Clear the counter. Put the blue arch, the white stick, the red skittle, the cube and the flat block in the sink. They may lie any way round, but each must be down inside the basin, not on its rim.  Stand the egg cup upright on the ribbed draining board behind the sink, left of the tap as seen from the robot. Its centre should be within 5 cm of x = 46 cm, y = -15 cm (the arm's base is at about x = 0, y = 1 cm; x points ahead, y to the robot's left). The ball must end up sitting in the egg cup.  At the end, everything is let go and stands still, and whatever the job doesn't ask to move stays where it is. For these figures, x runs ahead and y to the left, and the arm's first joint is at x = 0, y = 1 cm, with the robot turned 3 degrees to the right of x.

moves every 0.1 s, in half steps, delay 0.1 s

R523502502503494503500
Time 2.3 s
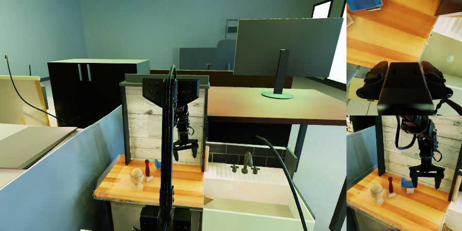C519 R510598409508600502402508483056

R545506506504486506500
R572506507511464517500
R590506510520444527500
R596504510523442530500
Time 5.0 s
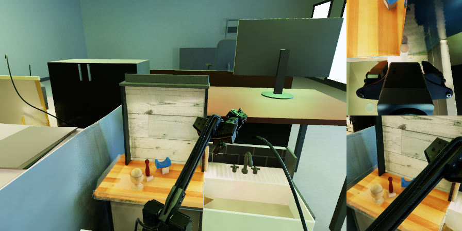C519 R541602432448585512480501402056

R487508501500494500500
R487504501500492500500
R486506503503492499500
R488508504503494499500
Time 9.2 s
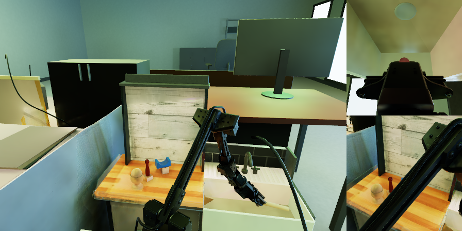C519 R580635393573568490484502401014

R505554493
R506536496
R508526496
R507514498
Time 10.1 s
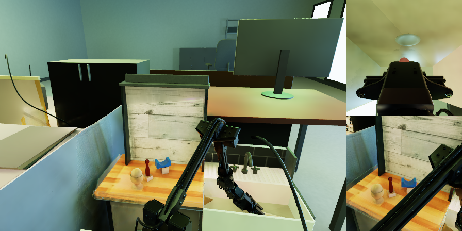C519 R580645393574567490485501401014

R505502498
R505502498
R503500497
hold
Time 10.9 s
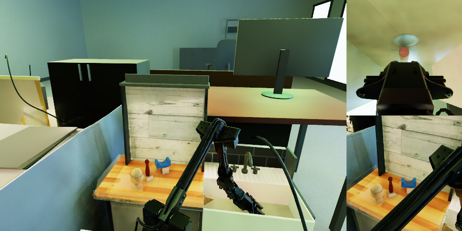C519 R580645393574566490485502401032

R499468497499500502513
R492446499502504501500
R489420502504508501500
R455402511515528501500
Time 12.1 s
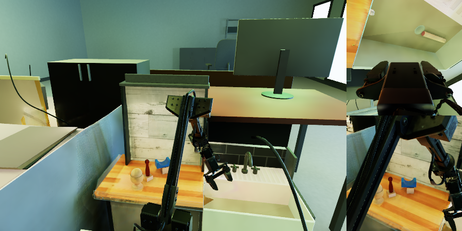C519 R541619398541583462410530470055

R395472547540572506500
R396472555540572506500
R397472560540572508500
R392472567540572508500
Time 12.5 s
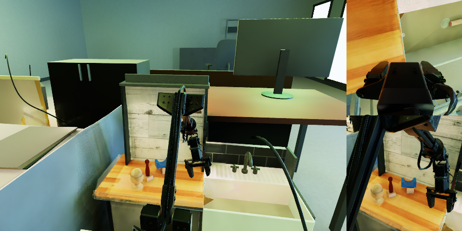C519 R521615408517594470410528534055

R386470571540572506500
R377474572538564508500
R370478574536554507500
R383484561524534505500
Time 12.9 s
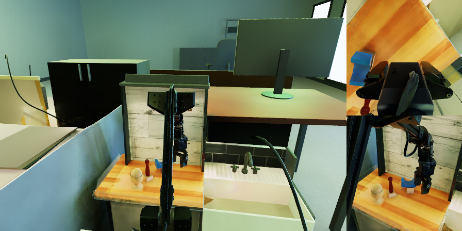C519 R501611421503599489444511582055

R397488549515514506500
R432510528507504505500
R463532514
R482526502
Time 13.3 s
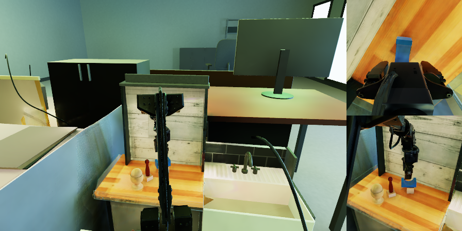C519 R486608431502600500454501589055

R491512501
R491502501
R491500501
R493500502
R491500501
R493500502
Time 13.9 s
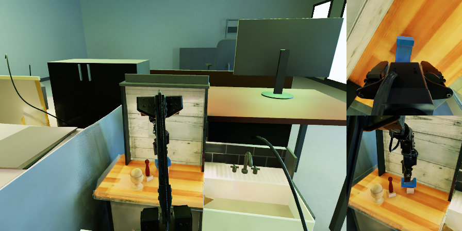C519 R485611431501600499454501589055

R496500500
hold
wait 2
R498518495500512500500
R498538489500526500500
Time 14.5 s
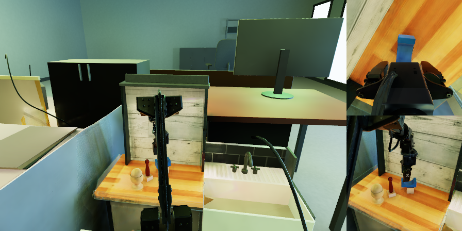C519 R485611432501600500456500590055

R498544489498518499500
R500542489496508499500
R501532492
R501524492
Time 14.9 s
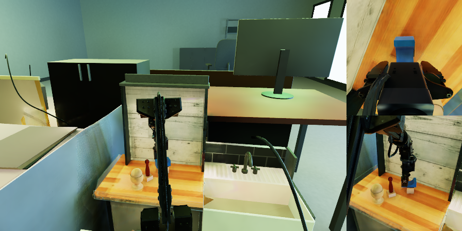C519 R484617431500600502466498594055

R500516494
R500508496
R500506496
R501504496
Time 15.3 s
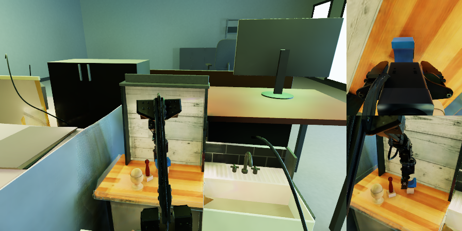C519 R484620431501600501467499594055

R501504496
R501504496
R501502496
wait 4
R500500500500500500460
R500500500500500500460
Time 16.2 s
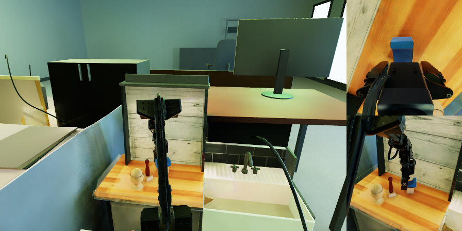C519 R484620430501600501467499594048

R500500500500500500460
R500500500500500500471
R500502500498500499471
R500500500498500499471
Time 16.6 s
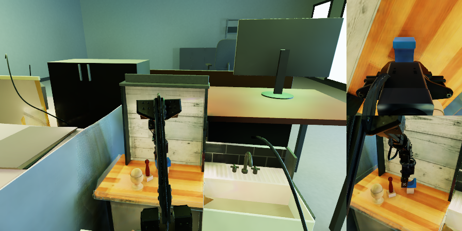C519 R484620430501600501467499594030

R500478504
R500460504
R523460496502498501490
R549468488504496501490
R586482468504484501490
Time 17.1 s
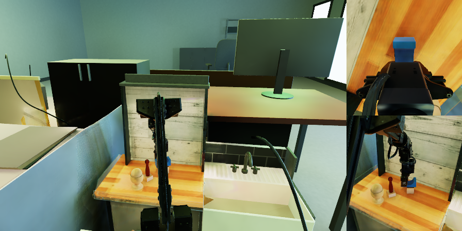C519 R485618429501600498465502594030

R617500449502476501490
R637504440502470501490
R644504438504464501490
R645504436502458501490
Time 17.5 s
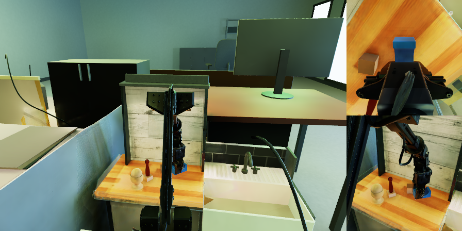C519 R504620417501600498441502581030

R646506435502456501490
R645514430502456501490
R643520425502456501490
R642522429502458501490
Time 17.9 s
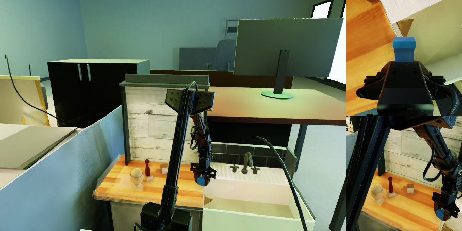C519 R529623405500600498413501549030

R645526430502462501490
R628554436502472501490
R611582441502480501490
R570592454499490502490
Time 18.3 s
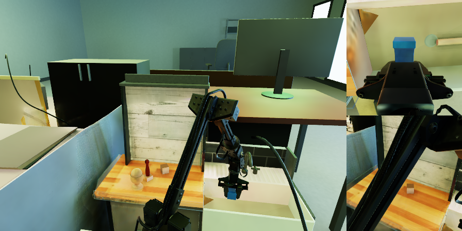C519 R553630393501600500402501519030

R540590468497500503490
R519570484
R511552493
R507534498
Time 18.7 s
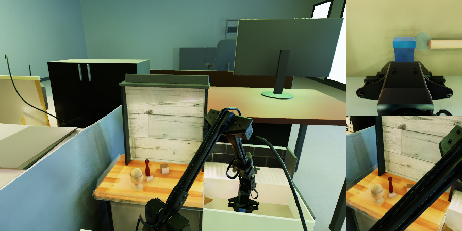C519 R559646389500600499401500517030

R507524498
R509512499
R509502499
R510498502
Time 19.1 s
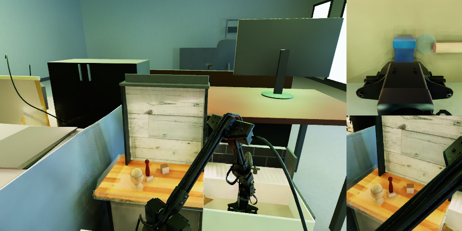C519 R559650388499600498401499517030

R512496502
R510496502
R508498501
R507498498
R504498500
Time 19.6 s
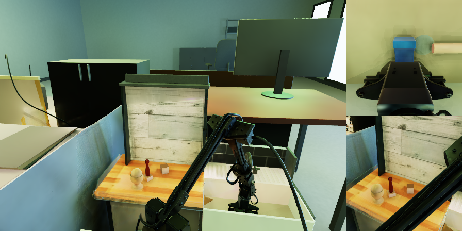C519 R560650388499600499401500516030

R504498501
hold
hold
hold
R501500498500500500527
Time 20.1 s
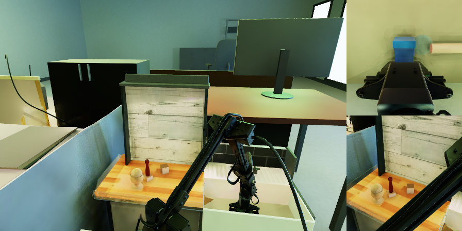C519 R560650388500600499401500516030

R500498500500500500527
R497484497500500500522
R495470496500500500505
R490448503
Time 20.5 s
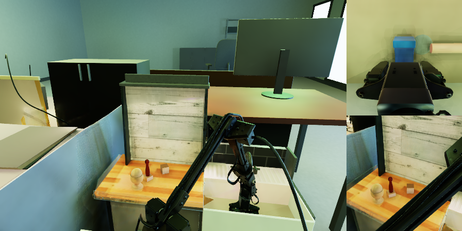C519 R560650388499600499401500516055

R487424512
R468402524503494499500
R450392533501490498500
R418406555501482498500
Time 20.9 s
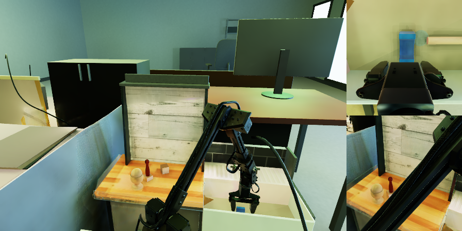C519 R558635389499600500401499516055

R395426570503476497500
R377450578501470498500
R371464582501466498500
R368476579501464498500
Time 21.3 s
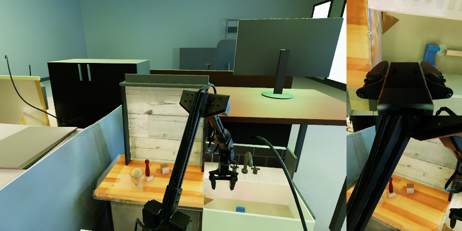C519 R540623401499600500400499503055

R366482574501464498500
R366480574501466498500
R367478572499466497500
R367480570499470497500
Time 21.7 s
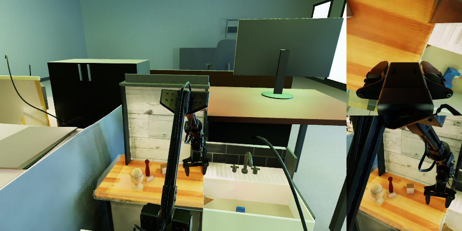C519 R517618416499600502401499484055

R367484566499474497500
R384494553499480497500
R400504544499486497500
R438522524497492497500
